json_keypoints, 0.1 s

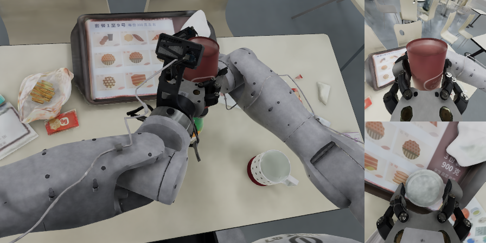R 580 -4 17, 43 25 -87, 51 -86 0, 98. L 443 41 320, 82 -49 -29, -43 -87 25, 79. Camera 181 200 838, 27 -20 -94, -10 -98 18
{"right": {"points": [528.1, -34.6, 120.7, 549.8, 46.7, 16.8, 609.5, -54.7, 16.6]}, "left": {"points": [344.2, 100.3, 354.1, 421.5, -1.6, 332.0, 464.2, 84.3, 307.1]}}

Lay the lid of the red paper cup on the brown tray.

{"right": {"points": [528.4, -34.5, 120.8, 560.6, 28.9, 16.9, 599.3, -36.8, 16.8]}, "left": {"points": [324.5, 89.5, 331.0, 412.9, 4.6, 315.6, 440.4, 55.2, 305.5]}}
